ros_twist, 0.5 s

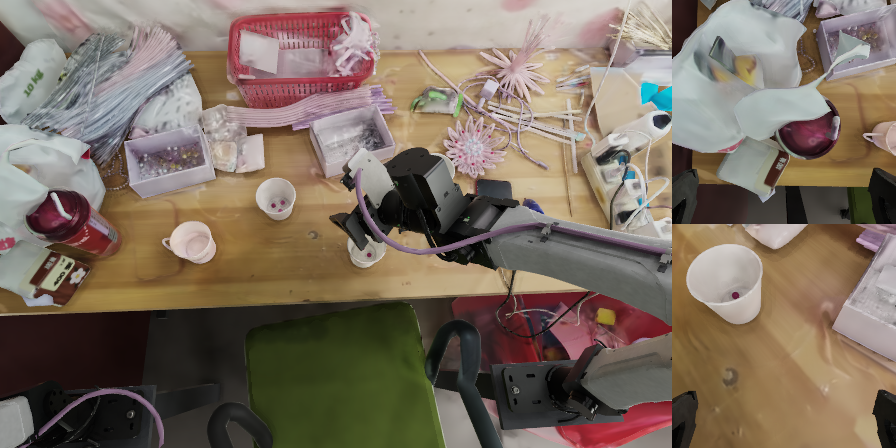R 321 -58 109, 46 60 -66, 77 -64 -4, 90. L 277 446 301, 47 0 -88, 1 -100 1, 90. Camera 57 0 707, 35 -4 -94, -6 -100 3

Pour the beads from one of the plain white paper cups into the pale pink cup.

right_twist: {linear: {x: 0.007, y: 0.077, z: -0.051}, angular: {x: 0.00, y: -0.03, z: 0.16}}
right_gripper: {position: 0.090}
left_twist: {linear: {x: 0.000, y: 0.000, z: 0.000}, angular: {x: 0.00, y: 0.00, z: 0.00}}
left_gripper: {position: 0.090}
